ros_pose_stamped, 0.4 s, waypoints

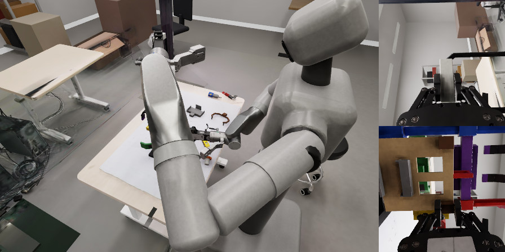R 436 -8 119, 95 30 0, 0 -1 100, 18. L 484 38 584, 51 -86 -1, -1 1 -100, 18. Camera 95 614 844, 32 -65 -69, -90 -44 0
right_pose: {position: {x: 0.4362, y: -0.0085, z: 0.1186}, orientation: {x: 0.419, y: 0.568, z: 0.574, w: 0.415}}
right_gripper: {position: 0.0175}
left_pose: {position: {x: 0.4835, y: 0.0382, z: 0.5836}, orientation: {x: -0.188, y: 0.686, z: -0.678, w: 0.184}}
left_gripper: {position: 0.0179}

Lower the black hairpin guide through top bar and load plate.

right_pose: {position: {x: 0.4381, y: -0.0090, z: 0.1168}, orientation: {x: 0.422, y: 0.568, z: 0.573, w: 0.413}}
right_gripper: {position: 0.0000}
left_pose: {position: {x: 0.4833, y: 0.0379, z: 0.5836}, orientation: {x: -0.188, y: 0.686, z: -0.678, w: 0.184}}
left_gripper: {position: 0.0000}
